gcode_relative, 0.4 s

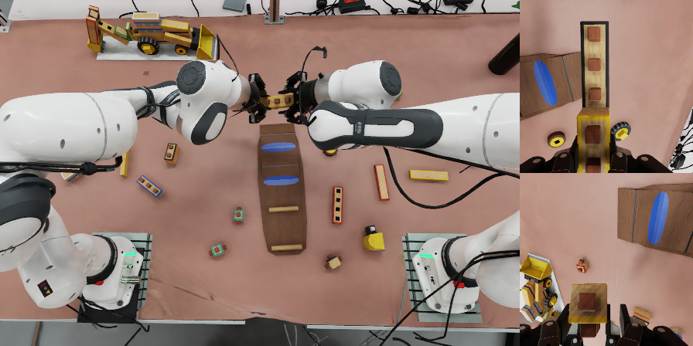R 427 -16 263, 31 56 -77, -93 0 -37, 54. L 442 30 239, 34 -42 -84, 93 -1 38, 32. Camera -49 27 1057, 31 3 -95, 0 -100 -3

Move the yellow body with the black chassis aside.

T1 G91 G1 X-0.2 Y0.8 Z-0.1 A0.0 B0.0 C0.0 S53.7
T2 G91 G1 X0.0 Y0.0 Z0.0 A0.0 B0.0 C0.0 S0.0
